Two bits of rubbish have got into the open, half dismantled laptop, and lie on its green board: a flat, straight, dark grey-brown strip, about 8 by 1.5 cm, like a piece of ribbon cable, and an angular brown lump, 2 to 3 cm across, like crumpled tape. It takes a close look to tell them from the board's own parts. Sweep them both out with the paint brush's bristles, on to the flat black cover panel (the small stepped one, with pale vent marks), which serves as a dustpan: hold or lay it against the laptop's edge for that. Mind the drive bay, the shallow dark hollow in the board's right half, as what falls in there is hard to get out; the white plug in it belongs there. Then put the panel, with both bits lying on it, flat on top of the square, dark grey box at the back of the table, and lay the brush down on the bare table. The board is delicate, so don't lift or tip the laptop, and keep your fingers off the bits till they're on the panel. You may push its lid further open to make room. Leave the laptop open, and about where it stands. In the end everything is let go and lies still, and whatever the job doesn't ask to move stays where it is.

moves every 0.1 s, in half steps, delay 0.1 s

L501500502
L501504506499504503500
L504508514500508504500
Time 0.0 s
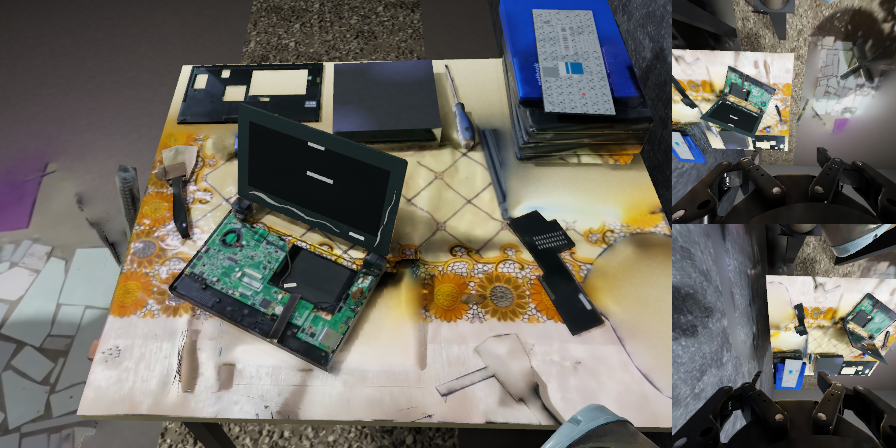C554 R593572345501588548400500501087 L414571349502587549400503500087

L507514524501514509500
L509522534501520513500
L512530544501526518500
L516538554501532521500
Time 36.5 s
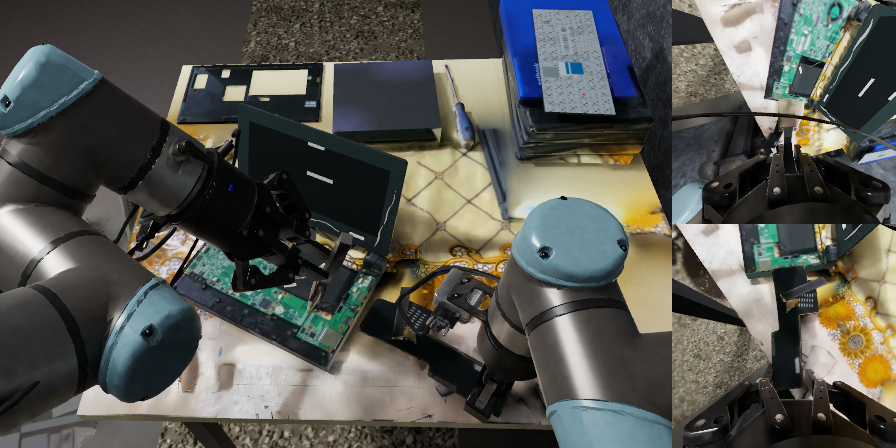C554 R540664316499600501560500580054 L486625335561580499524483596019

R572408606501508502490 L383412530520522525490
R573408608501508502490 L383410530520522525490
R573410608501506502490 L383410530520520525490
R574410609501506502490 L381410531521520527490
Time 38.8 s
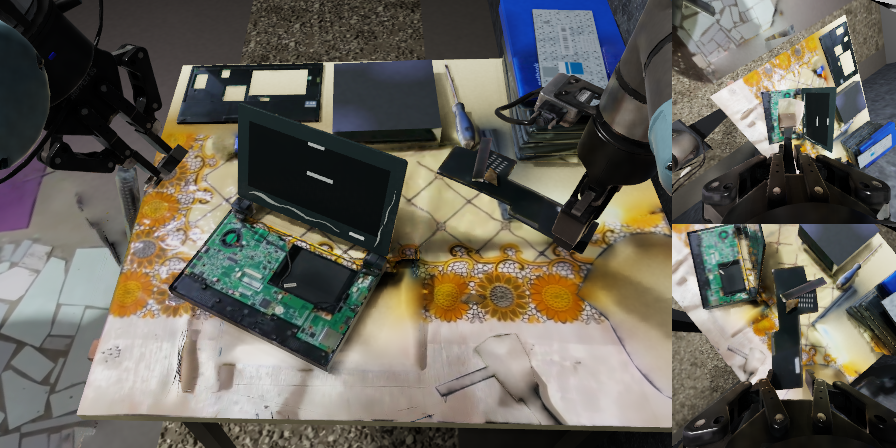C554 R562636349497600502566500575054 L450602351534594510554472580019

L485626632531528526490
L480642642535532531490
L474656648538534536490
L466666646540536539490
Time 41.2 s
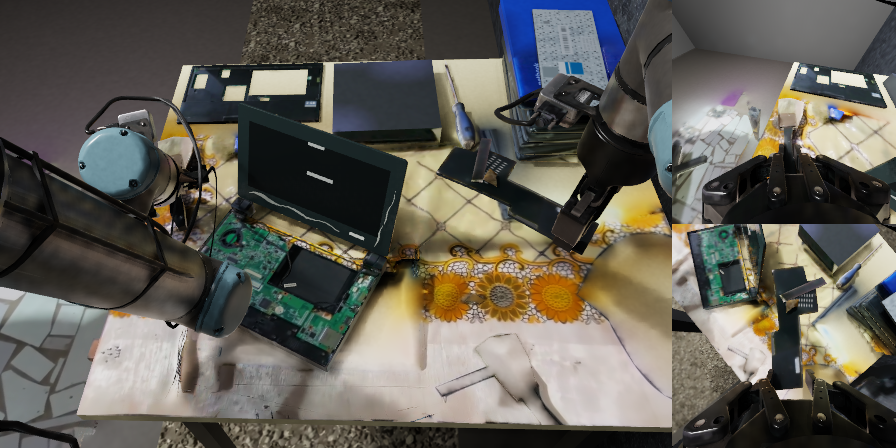C554 R562636349497600503566500575054 L425670397485582556597500526019

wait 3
R499498510
R496494537
R493488579
R483486629
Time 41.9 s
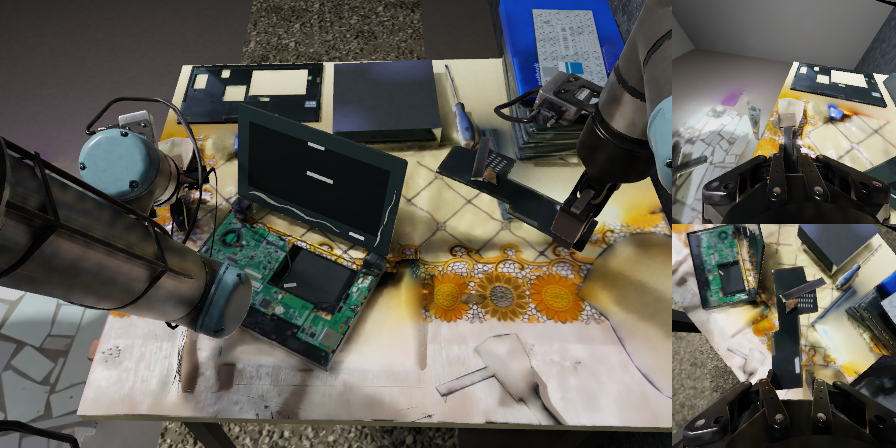C554 R562635351497600502566500575054 L425670397485582556597500525019

R472488680
R457502726
R440522759
R447524708
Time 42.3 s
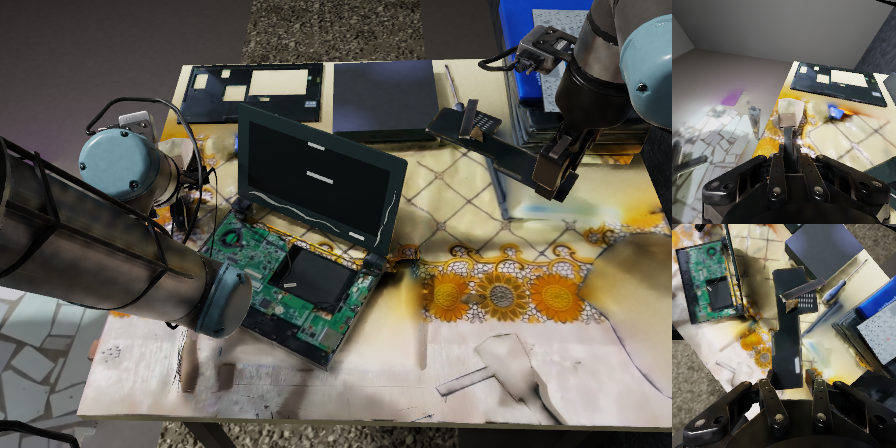C554 R559634374497600502566500575054 L425670397485582556597500525019

R431548720
R413572726
R427564678
R410588689
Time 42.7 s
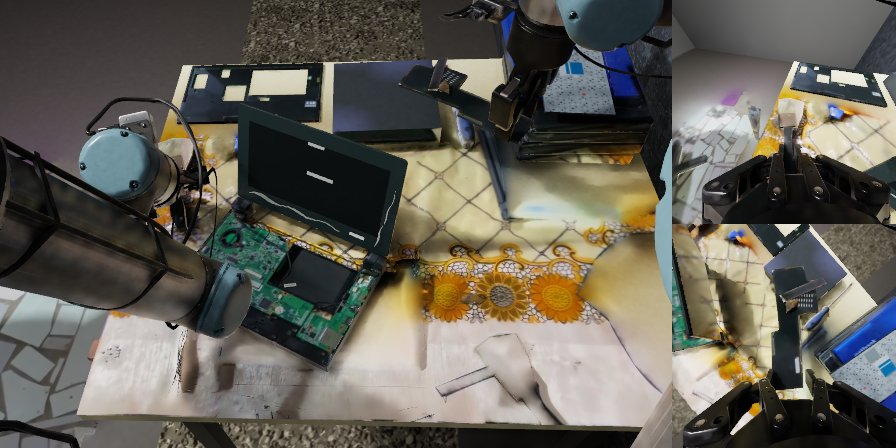C554 R550640401497600502566500575054 L425670397485582556597500525019

R397608687
R385626687
R406604644
R407606625
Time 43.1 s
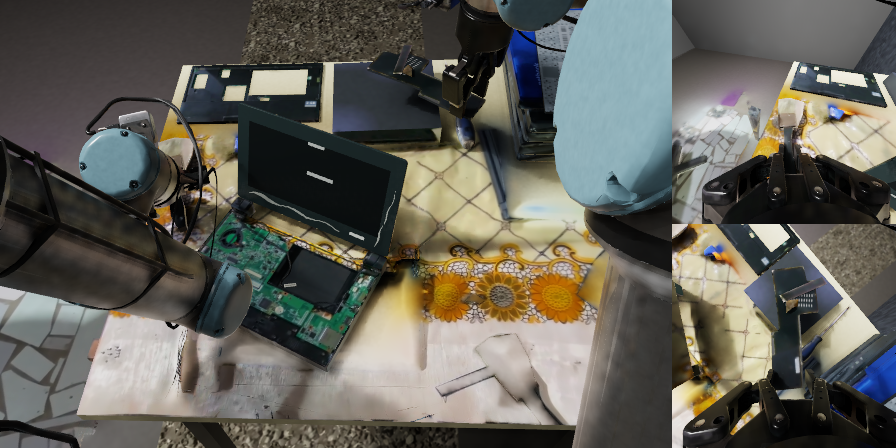C554 R539652423497600502566500575054 L425670397485582556597500525019

R418596600
R434580577
R452558552
R472536531
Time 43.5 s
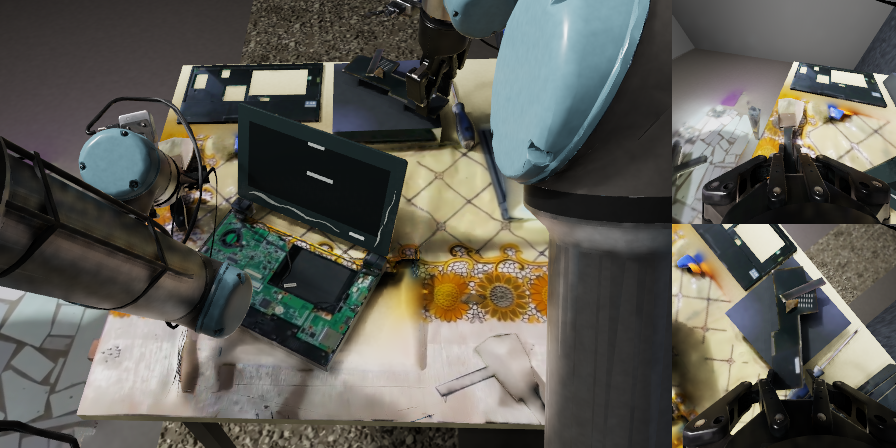C554 R530663434497600502566500575054 L425670397485582556597500525019

R484520516
R492510507
R495506503
hold
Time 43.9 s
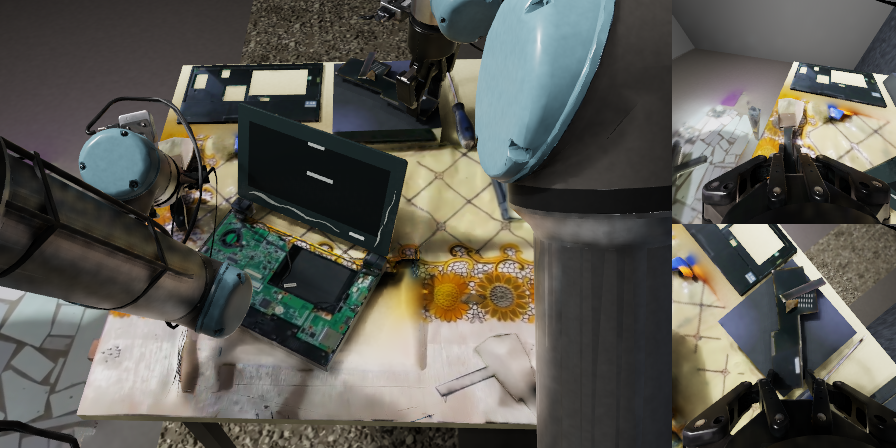C554 R528665436497600502566500575054 L425670397485582556597500525019

hold
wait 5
R502502499 L500506500
R500506500 L500510500
R500510500 L499516498
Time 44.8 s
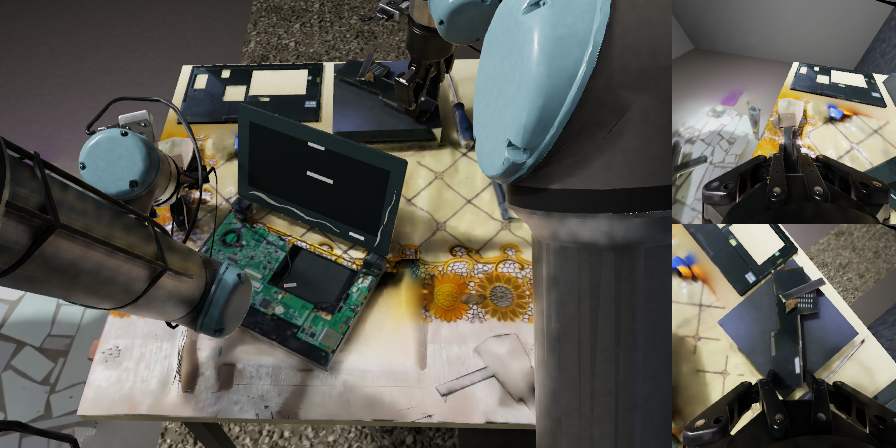C554 R527666436497600502566500575054 L425670398485582556597500525019

R498514501 L499522498
R498518501500502500490 L499526498
R498522501 L499528498
R497518499 L499522498
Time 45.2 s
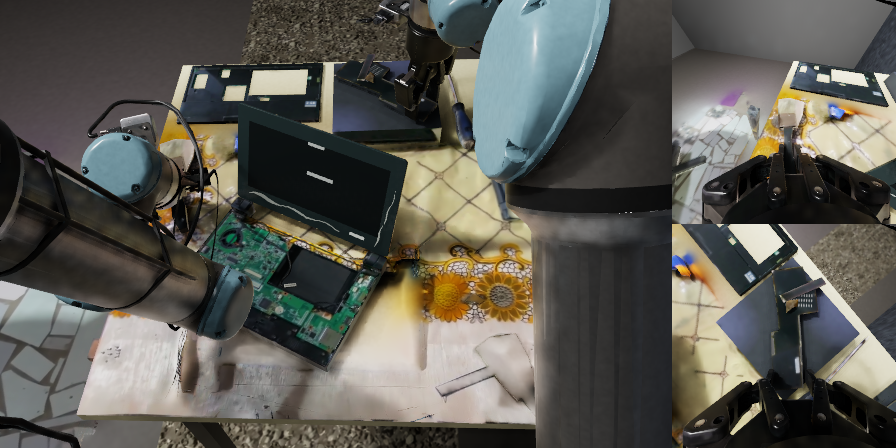C554 R527667436497600503566500575054 L425672398485581556597500525019

R497514499 L498516497
R499508498500502500520 L500510496498500501530
R500504500500500500520 L500506496498500501530
R500502500500500500520 L500504496498500501530
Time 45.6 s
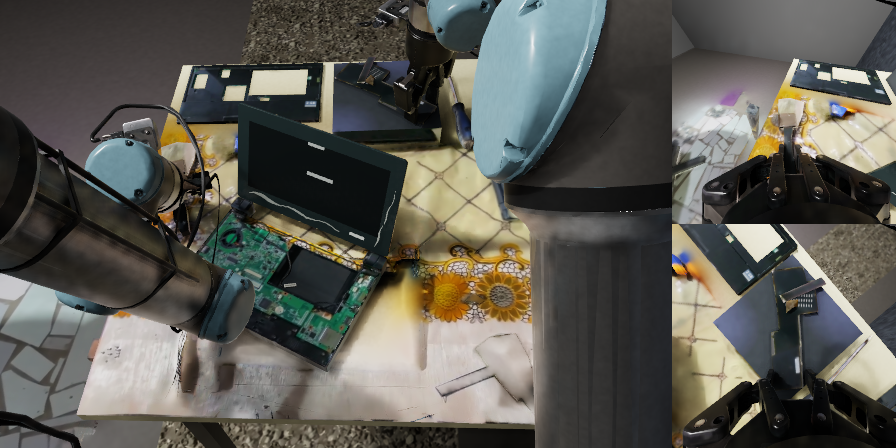C554 R527668436497600503567500575054 L425673398485581556597500525019

R500502500500500500520 L500504496498500501530
R500500500500500500518 L500502496498500501522
L501500497500500500507
R500486500 L503488489
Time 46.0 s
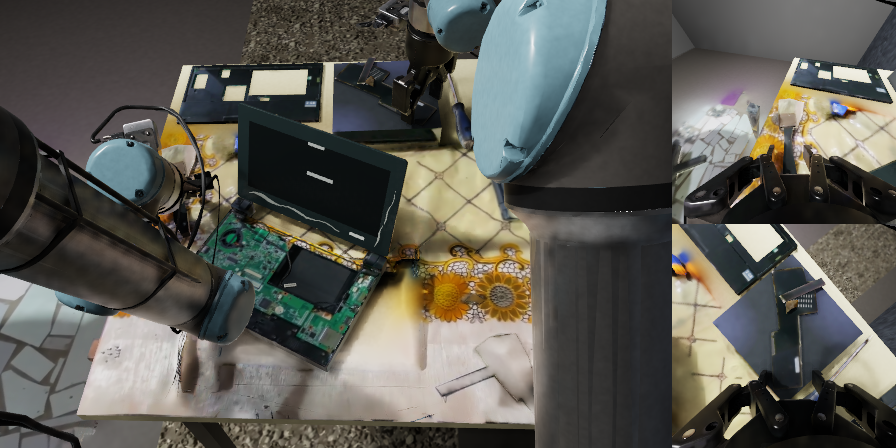C554 R527668436497600503567500575074 L425674397485582555597500526050

R500474500 L504474484
R500444500 L510448466
R499414503 L514424452
R499398503 L516414444
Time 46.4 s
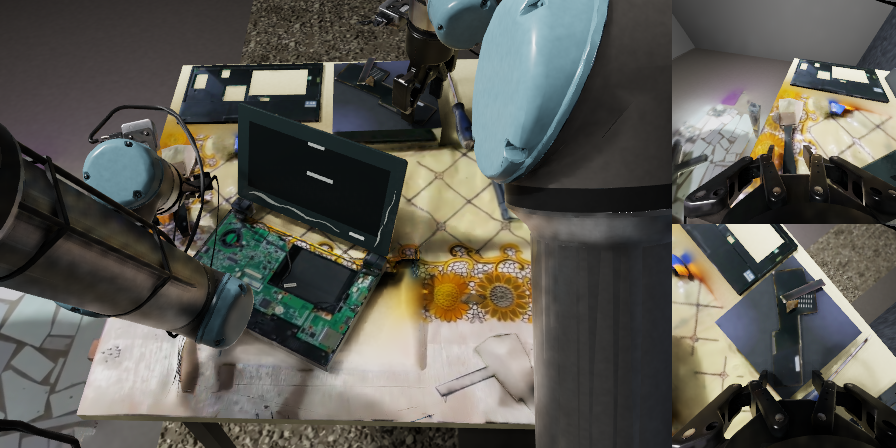C554 R527665436497600502567500575074 L425670394485582555597500526050

R499394503 L516408441
R498410501 L513424451
R498428501 L510440462
R500450500 L506460475
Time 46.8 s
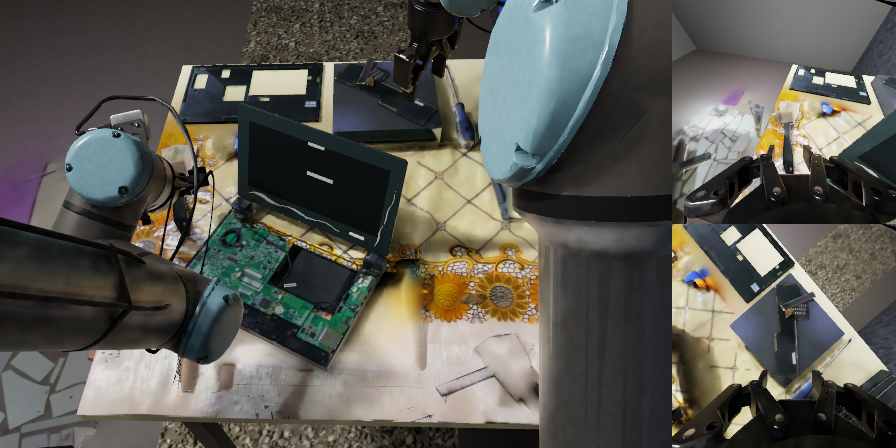C554 R527654436497600502567500575074 L427660388485582556597500525050

R500468500 L503476486
R501480502 L503486493
R499486503 L501492497
R499490503 L502496499
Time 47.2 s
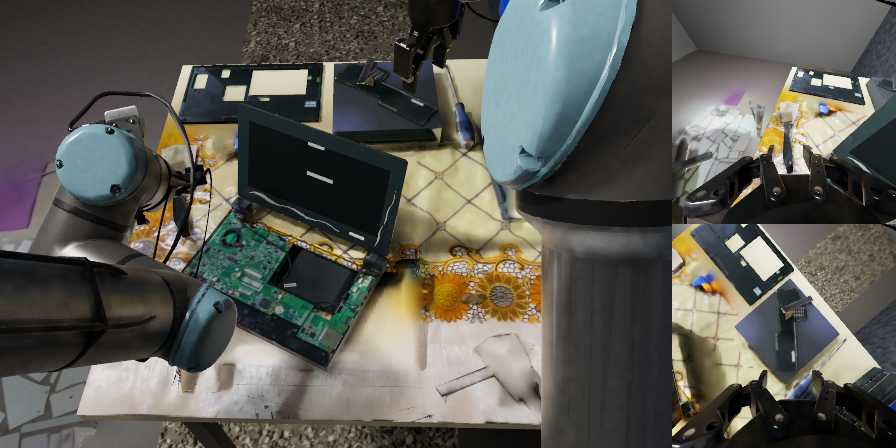C554 R527651436497600502567500575074 L428658386485582556597500525050

R499492503
R500494500
hold
hold
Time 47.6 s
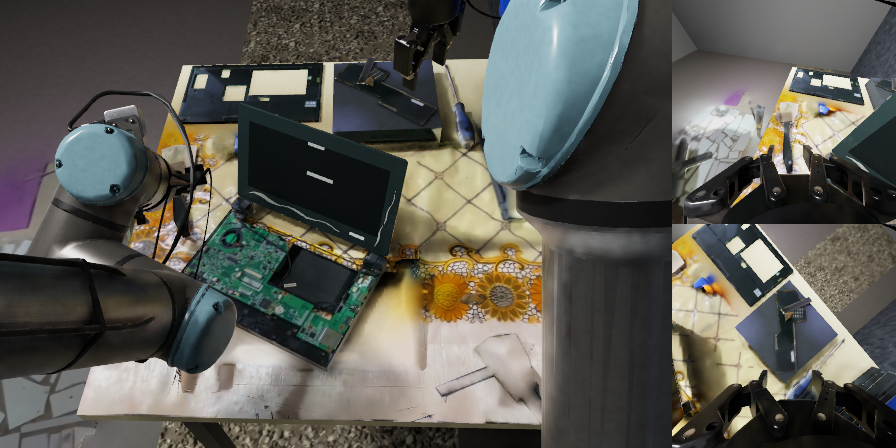C554 R527650436497600503567500575074 L428657386485582556597500526050

hold
hold
R500504500
R500504500
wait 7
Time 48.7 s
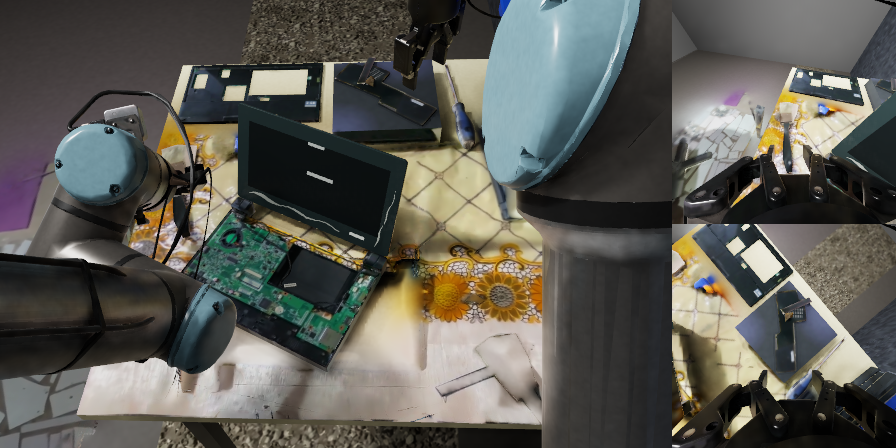C554 R527650436497600503567500575074 L428657386485582556597500526050

hold
hold
hold
hold
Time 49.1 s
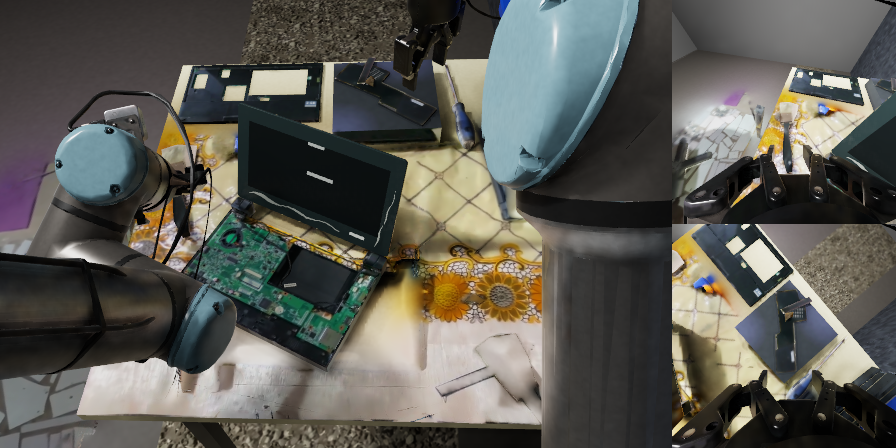C554 R527650436497600503567500575074 L428657386485582556597500526050

hold
hold
hold
hold
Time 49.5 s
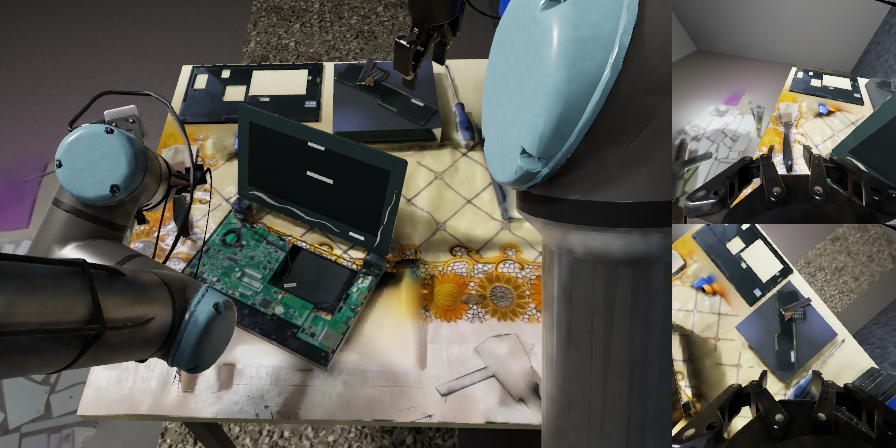C554 R527650436497600503567500575074 L428657386485582556597500526050

done
